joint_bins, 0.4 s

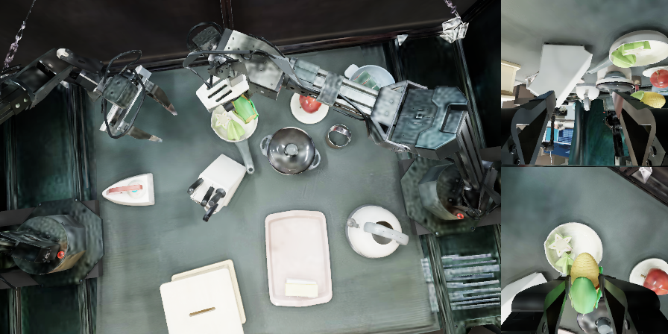R joints -31 41 -42 0 93 33, 258 -2 136, -1 -3 -100, 47 -88 2, 32. L joints 64 11 24 -56 77 121, 224 166 138, -48 -67 -56, 82 -57 -3, 62. Camera 12 0 820, 14 -1 -99, -13 -99 -1

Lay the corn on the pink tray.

143 95 178 130 110 133 120 128 128 128 128 128 128 253
